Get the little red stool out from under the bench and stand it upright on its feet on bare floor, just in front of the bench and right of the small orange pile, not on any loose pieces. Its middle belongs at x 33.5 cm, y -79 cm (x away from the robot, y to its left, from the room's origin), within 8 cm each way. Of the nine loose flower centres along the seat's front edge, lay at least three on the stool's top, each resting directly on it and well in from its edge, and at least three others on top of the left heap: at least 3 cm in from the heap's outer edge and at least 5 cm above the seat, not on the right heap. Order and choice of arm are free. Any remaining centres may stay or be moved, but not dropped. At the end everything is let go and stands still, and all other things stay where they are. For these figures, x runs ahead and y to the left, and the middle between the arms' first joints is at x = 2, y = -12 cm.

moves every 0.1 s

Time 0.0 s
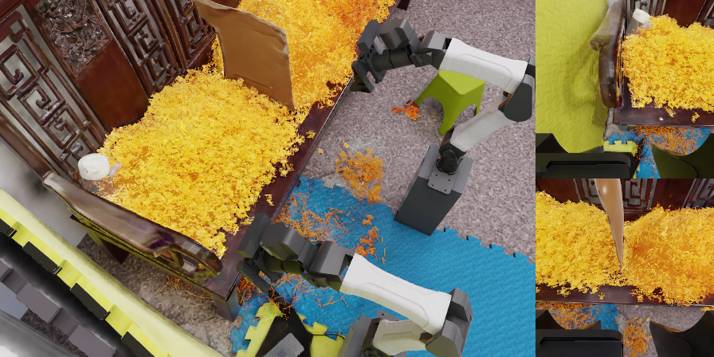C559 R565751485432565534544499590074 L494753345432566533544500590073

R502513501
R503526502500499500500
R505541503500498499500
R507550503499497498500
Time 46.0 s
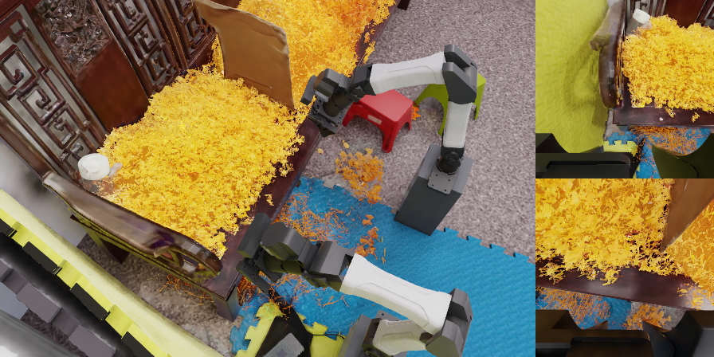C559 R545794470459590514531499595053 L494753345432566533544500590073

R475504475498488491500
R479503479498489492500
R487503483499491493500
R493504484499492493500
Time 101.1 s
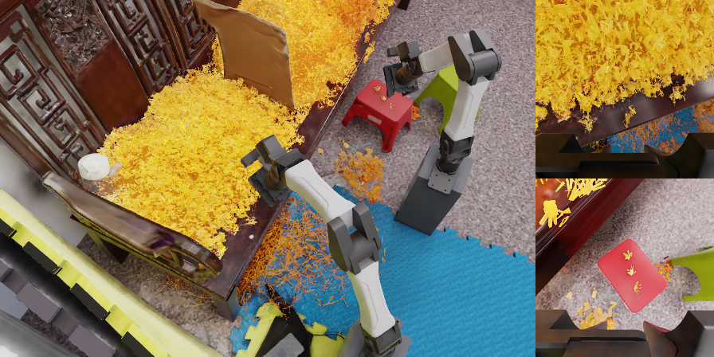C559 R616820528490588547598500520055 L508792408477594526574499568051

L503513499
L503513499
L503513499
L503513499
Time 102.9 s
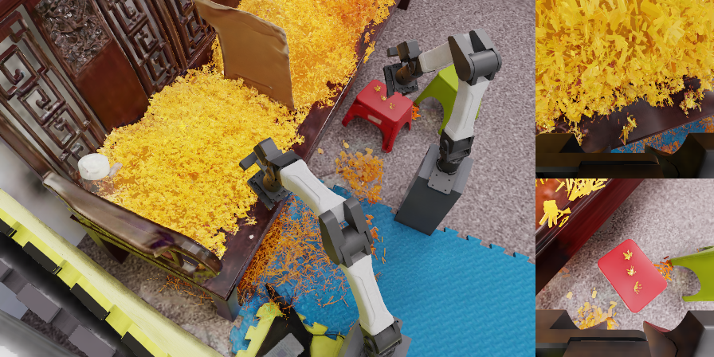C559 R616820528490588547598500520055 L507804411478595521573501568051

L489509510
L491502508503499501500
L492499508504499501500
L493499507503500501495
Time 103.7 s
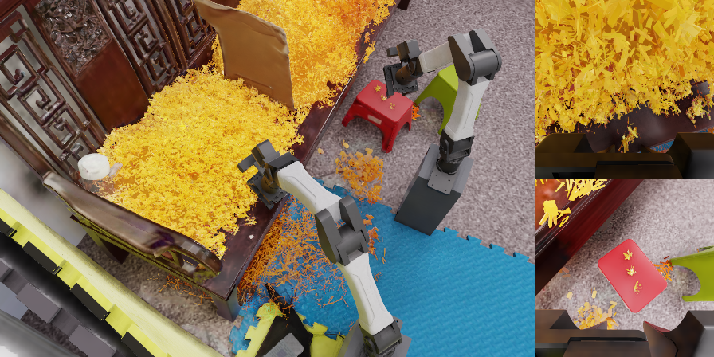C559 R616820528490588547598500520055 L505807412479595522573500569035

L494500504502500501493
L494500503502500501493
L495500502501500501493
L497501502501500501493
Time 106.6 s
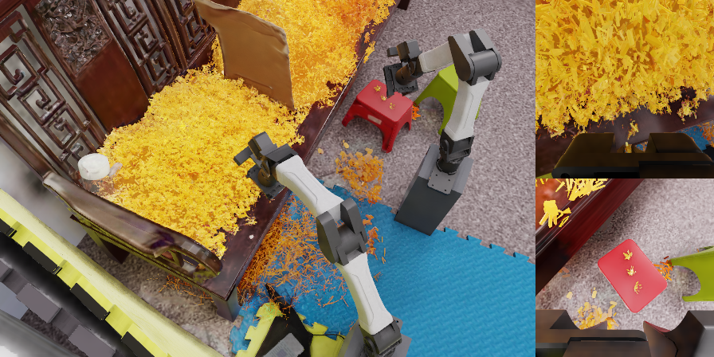C559 R616820528490588547598500520055 L503798412477595522572501570009

L500496501
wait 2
L500503500
L500503500
L500502500
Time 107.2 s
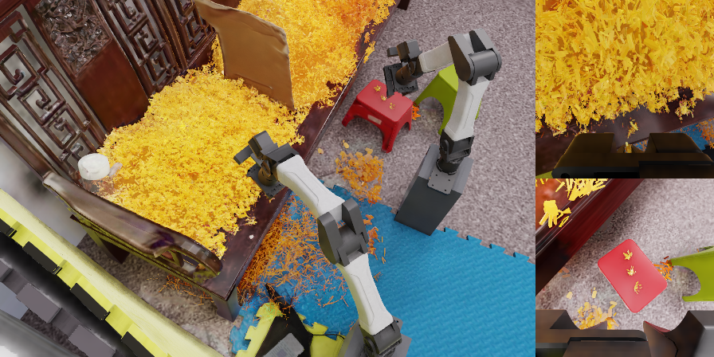C559 R616820528490588547598500520055 L503797412477595523572501570009

hold
hold
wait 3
L498495503503502503500
L496489504505505505500
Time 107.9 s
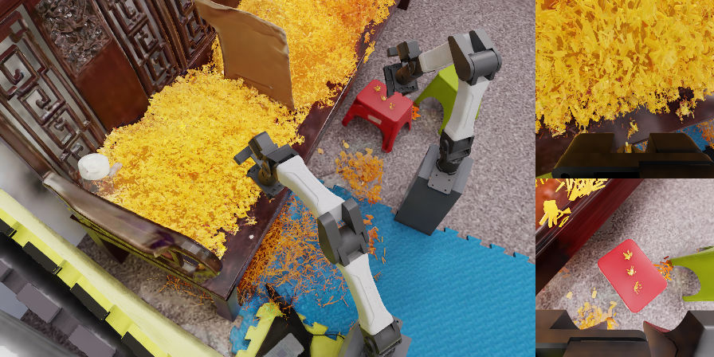C559 R616820528490588547598500520055 L503797412477594523572501569009

L489477506510507509500
L480464510515509513500
L468459511517506515500
L457461511517502515500
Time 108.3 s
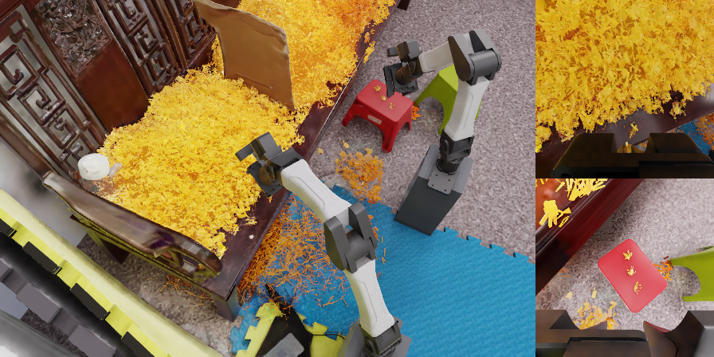C559 R616820528490588547598500520055 L500790413470589535576500565009

L452469508515500514500
L452477504513499513500
L456480502512499512500
L459478503512499512500
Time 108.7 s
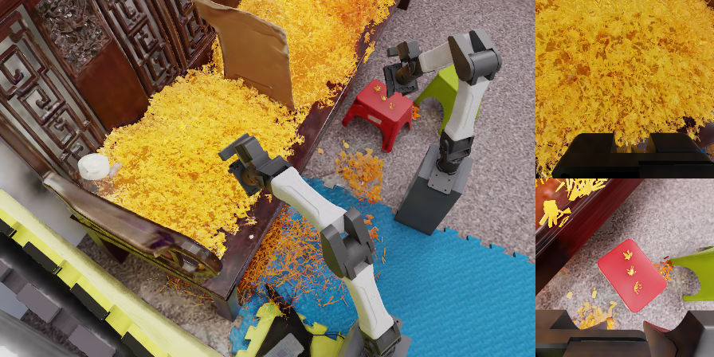C559 R616820528490588547598500520055 L485784413459579545573500568009

L458473505513499513500
L456469507514498514500
L457470507513498513500
L458476514511499512500
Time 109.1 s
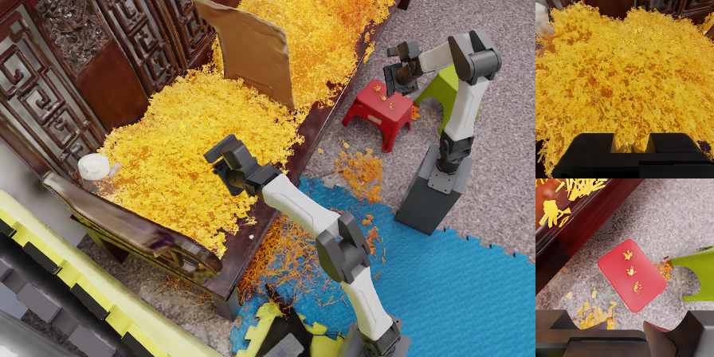C559 R616820528490588547598500520055 L472779413449569551571500571009

L458482521510500510500
L459488528509501509500
L465506529506501506500
L475524523
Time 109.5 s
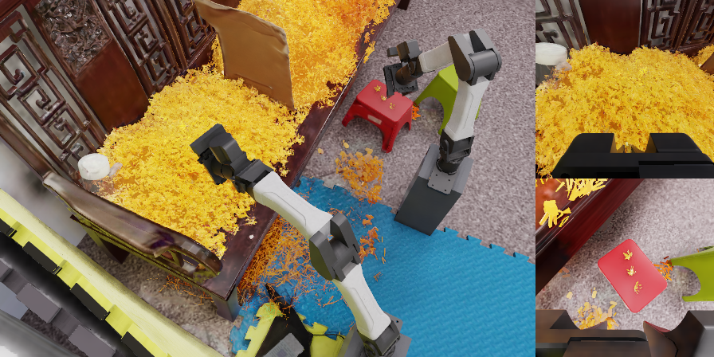C559 R616820528490588547598500520055 L461770421442557558570499571009

L482531517498502500500
L485528513
L489522510
L491518507
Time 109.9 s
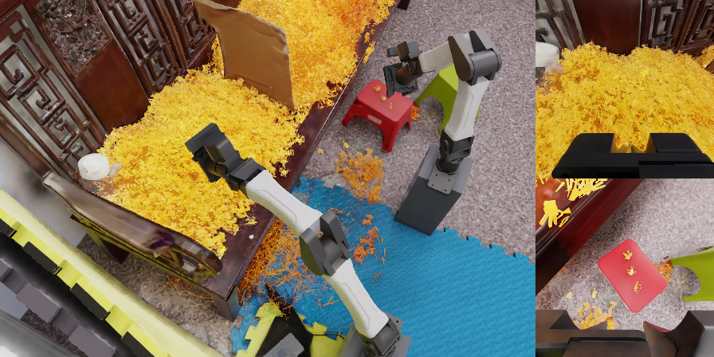C559 R616820528490588547598500520055 L456775425442556559571499571009

L494520503
L496525501497500498500
L496528501497500498500
L496529502497500498500
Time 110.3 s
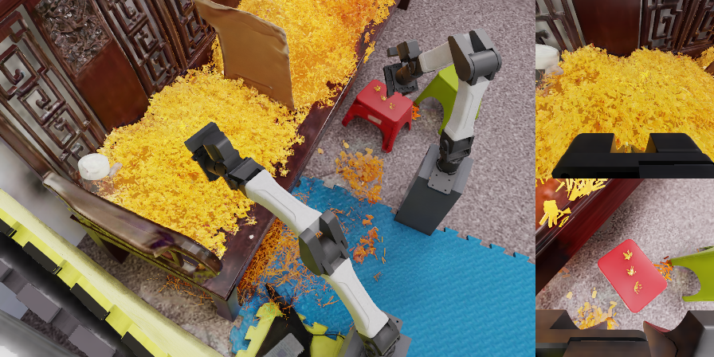C559 R616820528490588547598500520055 L456775426441555560571499571009

L496531502497500498500
L497532501497500498500
L498531500496500498500
L498529500496500497500
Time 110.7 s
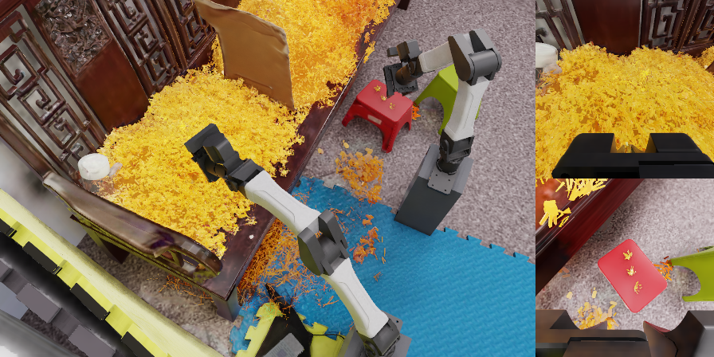C559 R616820528490588547598500520055 L456776426441555560571499571009

L497525500497500498500
L497523500497500498500
L497523501497500498500
L498522500497500498500
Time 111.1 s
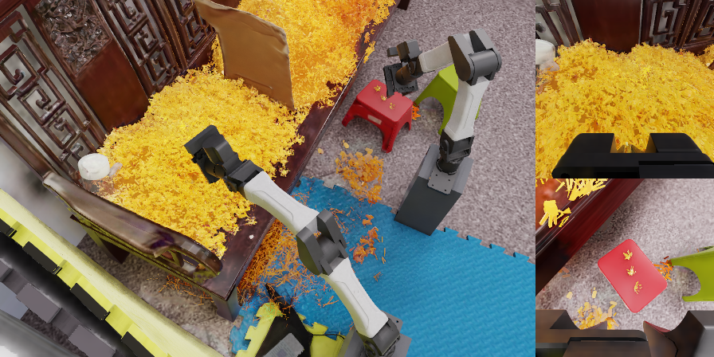C559 R616820528490588547598500520055 L455780426442556559571499571009

L498515499
L499502499
L499495499
L499495499
L499495499
L499495499
L499495499
L499496500
L499496500
L499496500
L499496500
L499496500
L500496500
L500496500
L500496500
L500496500
L500496500
L500497501
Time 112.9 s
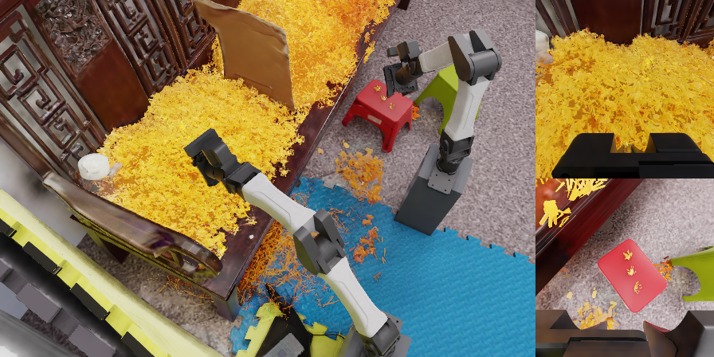C559 R616820528490588547598500520055 L455784426443558558571500571009

L500496500500500500532
L500496501500500500532
L500497500500500500521
L502500499
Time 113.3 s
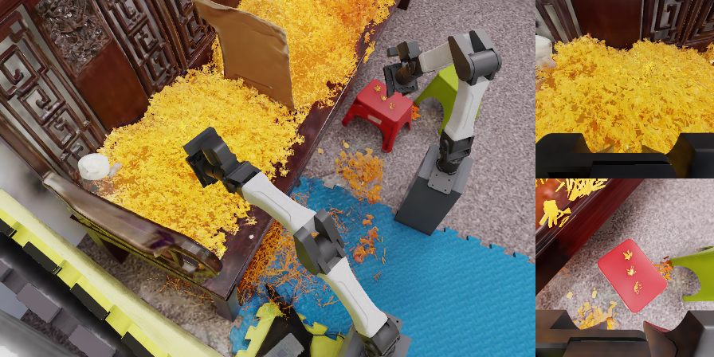C559 R616820528490588547598500520055 L454781426442556559571499571041

L503501499
L503500499
L508490494
L512479490
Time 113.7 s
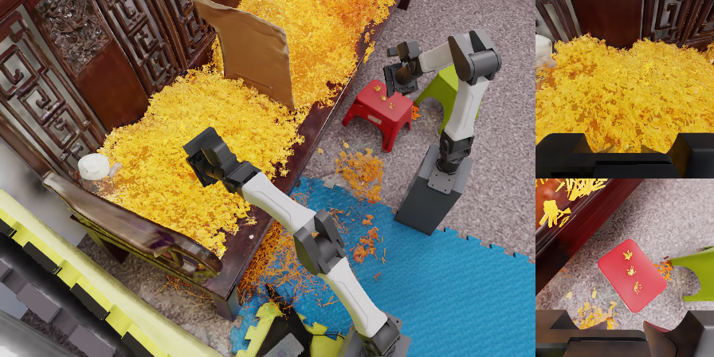C559 R616820528490588547598500520055 L455781426442557558571499571040

L525473489499498499500
L536469490499496499500
L534475493499495499500
L539491505499493498505
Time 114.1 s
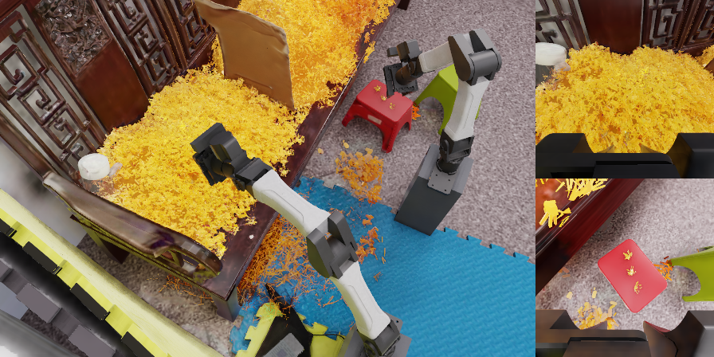C559 R616820528490588547598500520055 L461770422439556557569501573040

L544510511498491496505
L539522509497490494500
L538524509497489494500
L536518508498487496500
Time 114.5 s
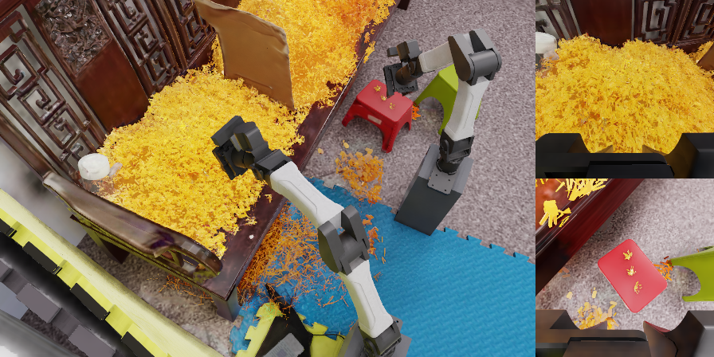C559 R616820528490588547598500520055 L474774428438559552564500577044

L530514504498487497500
L534514504498487497507
L538513506498486497507
L533512503498487497500
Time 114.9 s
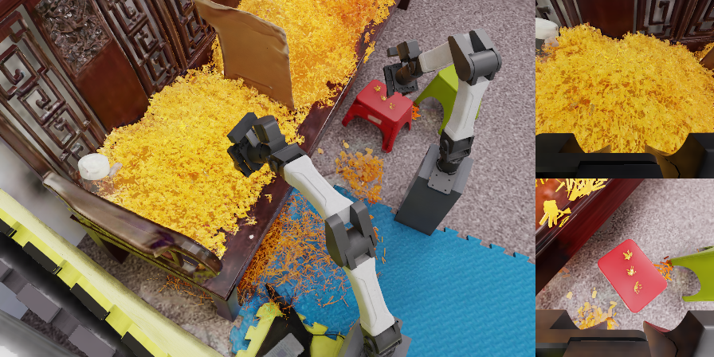C559 R616820528490588547598500520055 L484777431434560544556500583051

L536517501497487496500
L537522499497485496500
L532523497497486496500
L533530492496482493500
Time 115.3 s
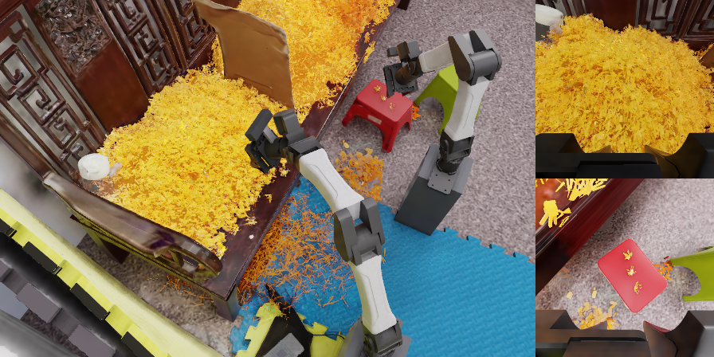C559 R616820528490588547598500520055 L494778434431561538547499588051

L530537486494480490500
L521535484494482491500
L516538483494483492500
L515539482493484492500
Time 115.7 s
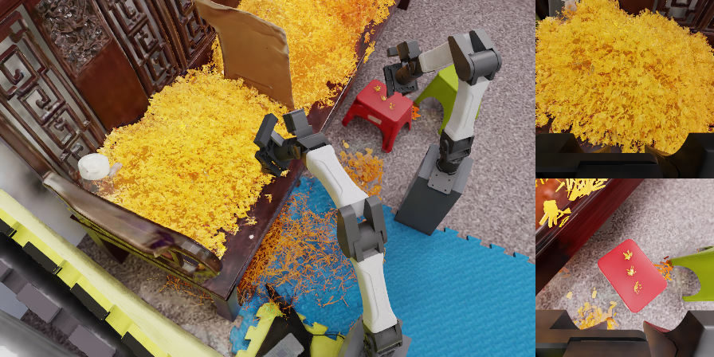C559 R616820528490588547598500520055 L500782431430567526532497595051

L515539483493486492500
L514535487494489493500
L514532489495491494500
L512528491495492496500
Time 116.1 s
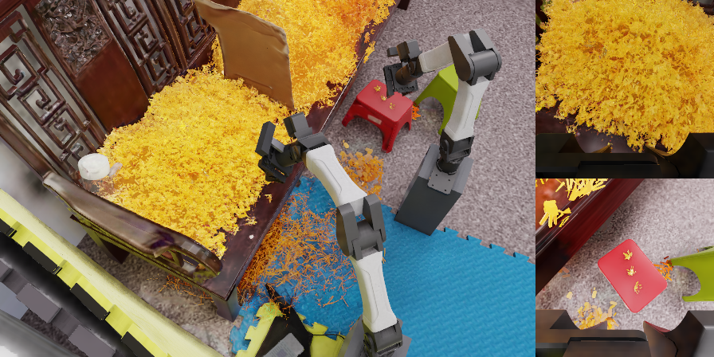C559 R616820528490588547598500520055 L502787427432571517522497598051

L512528492495493496500
L512529492495493496500
L511528493495495496500
L510526493495495496500
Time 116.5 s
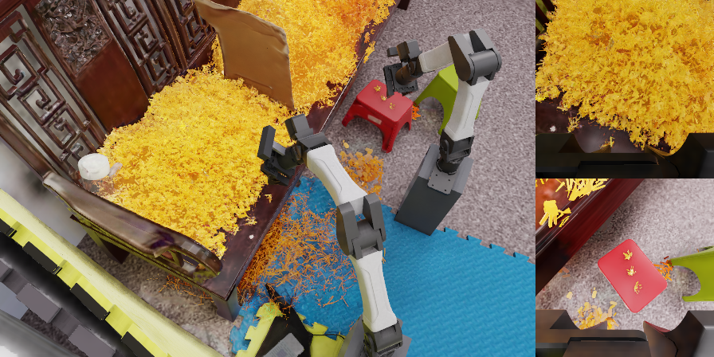C559 R616820528490588547598500520055 L504789426433573513516497599051

L510526493495495496500
L509526494495496497500
L508524496495497498500
L507521498495498498500
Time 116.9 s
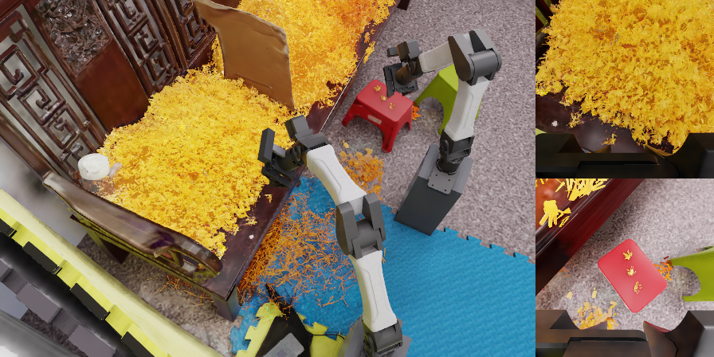C559 R616820528490588547598500520055 L505790425434574511513497599051

L507520498495499499500
L506520498495499499500
L506519498496499499500
L506518498496499499500
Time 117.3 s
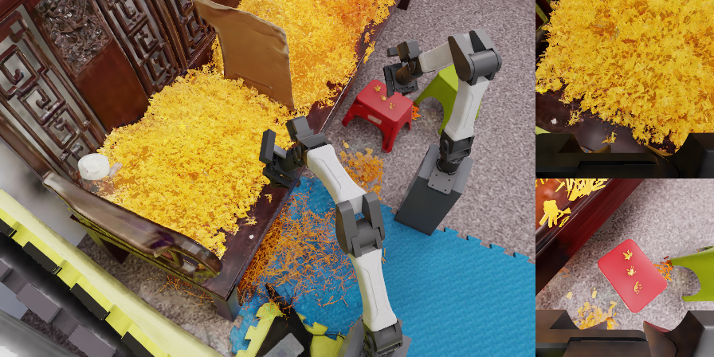C559 R616820528490588547598500520055 L506793425434574509512499599051

L504512498497500499500
L501505498
hold
L499499499
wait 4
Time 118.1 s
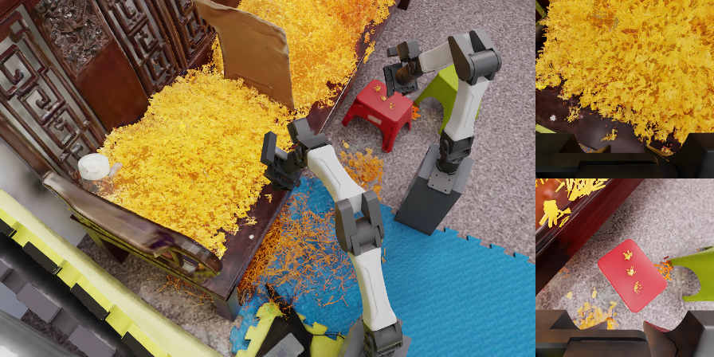C559 R616820528490588547598500520055 L507796424434575507512502599051

hold
L499498501
L499497501
L499497501
L500497502
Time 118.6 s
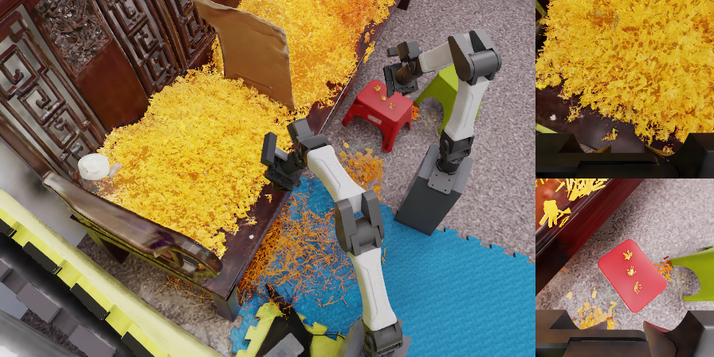C559 R616820528490588547598500520055 L507796424434575507512502599051

L500497502
L500496502
L499496501
L499497501
L500496501
L492498502
L484500503
L471503506
L459508508
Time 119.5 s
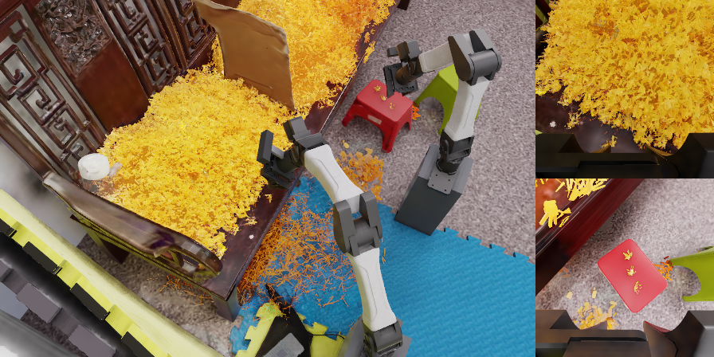C559 R616820528490588547598500520055 L502793425433574509512499599051

L468515505
L479529502497501497500
L490537501496502496500
L497537506497503496500
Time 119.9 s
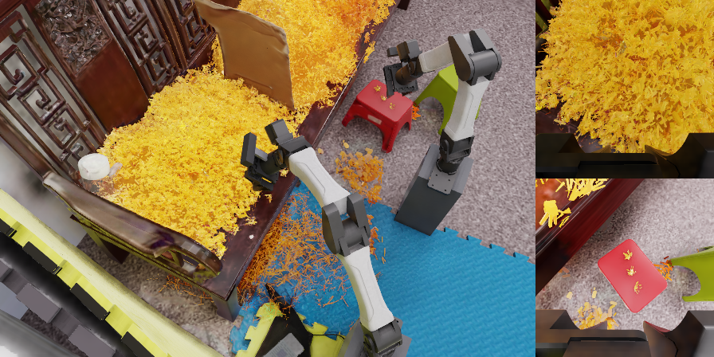C559 R616820528490588547598500520055 L492797425432573507510500600051

L499534507498503497500
L500527505499503498500
L501524504499502498500
L502524502498502497495
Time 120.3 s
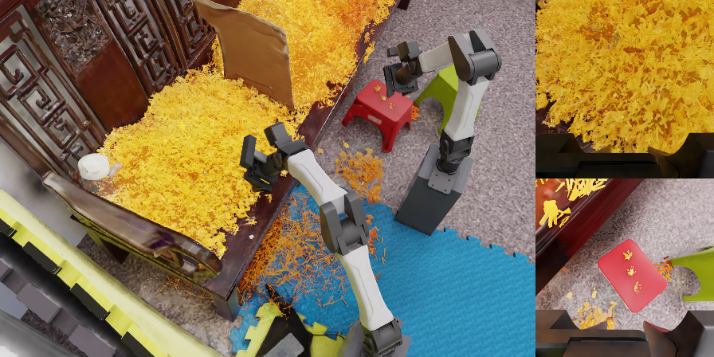C559 R616820528490588547598500520055 L491801426432573508511499599050

L502523501498501497495
L503523500498501497493
L503523499497501497493
L504523498497501497493
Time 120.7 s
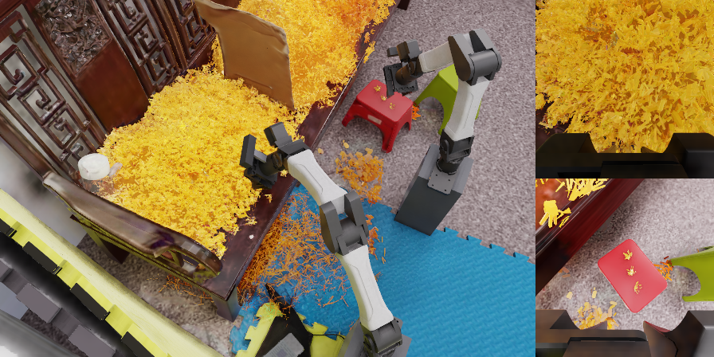C559 R616820528490588547598500520055 L491801427432573509511498599035

L504522498497501497493
L504522498496501497495
L504521498496501497493
L503519498497501497493
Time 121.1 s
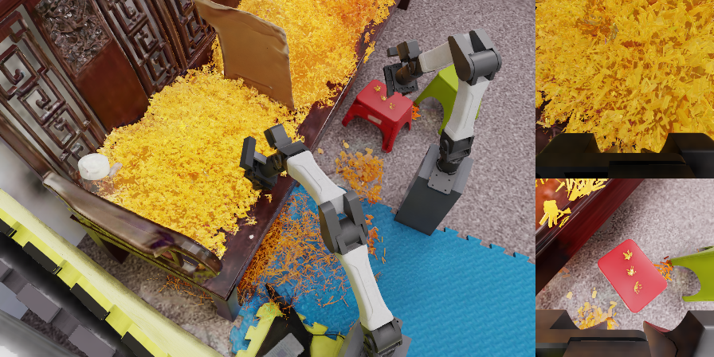C559 R616820528490588547598500520055 L491804426433574508511500599024

L502512498498501497493
L502505499499501498493
L502504500499501498493
L501502499499500499493
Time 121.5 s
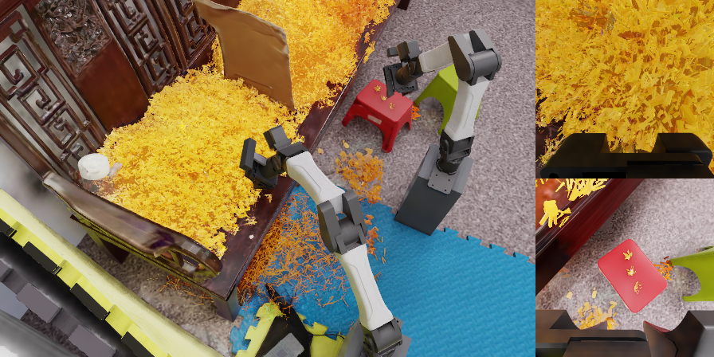C559 R616820528490588547598500520055 L492806427434575508512500599017

L501502499499500499493
L501502499499500499495
L501502499500500499495
L501495499500500499507
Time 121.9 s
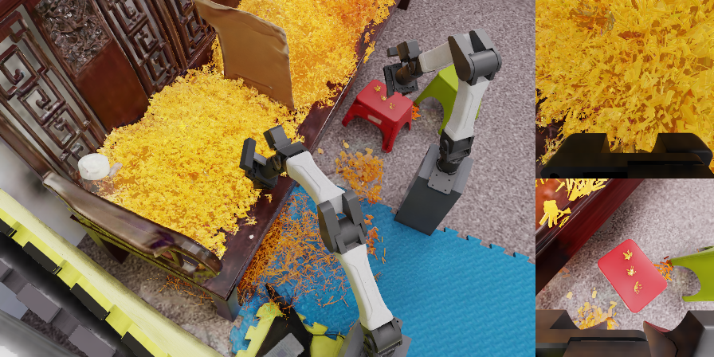C559 R616820528490588547598500520055 L492806427434575508512501599017

L502488500
L502475500
L500463500
L498465500
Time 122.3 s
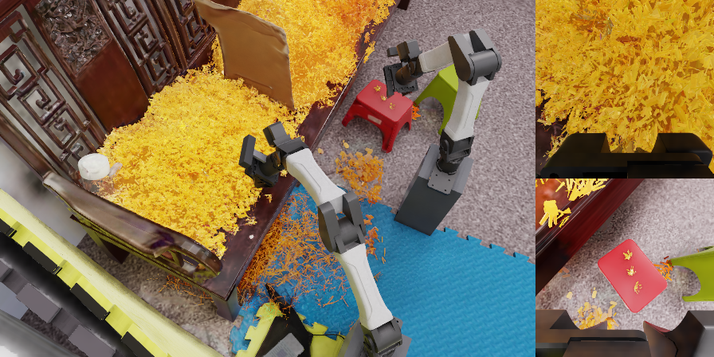C559 R616820528490588547598500520055 L493801427436576508513501599017

L498474499
L499486496
L500490496
L498489498
